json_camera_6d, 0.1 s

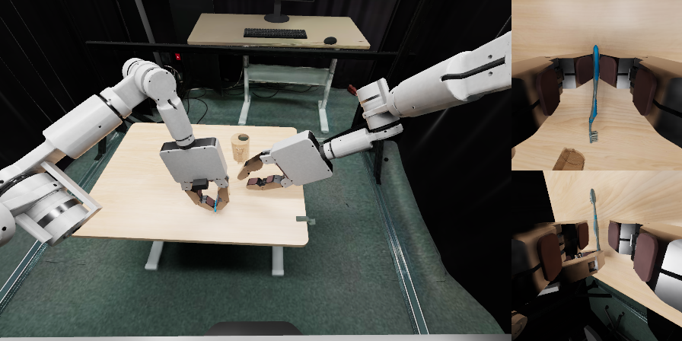R -36 30 828, -78 28 56, 57 68 46, 39. L -135 122 833, 15 68 72, -99 8 14, 15. Base. Camera 732, 1 -67 -74
{"right": {"position": [-0.036, 0.030, 0.828], "rotation": [0.254, -0.679, 0.689, 0.570, 0.681, 0.460], "gripper": 0.039}, "left": {"position": [-0.135, 0.122, 0.833], "rotation": [-0.040, 0.732, -0.680, -0.987, 0.076, 0.139], "gripper": 0.015}, "base": [0.000, 0.000, 0.000]}

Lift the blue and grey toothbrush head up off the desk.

{"right": {"position": [-0.038, 0.033, 0.829], "rotation": [0.265, -0.688, 0.675, 0.570, 0.677, 0.466], "gripper": 0.038}, "left": {"position": [-0.130, 0.120, 0.831], "rotation": [-0.119, 0.724, -0.679, -0.952, 0.111, 0.285], "gripper": 0.014}, "base": [0.000, 0.000, 0.001]}
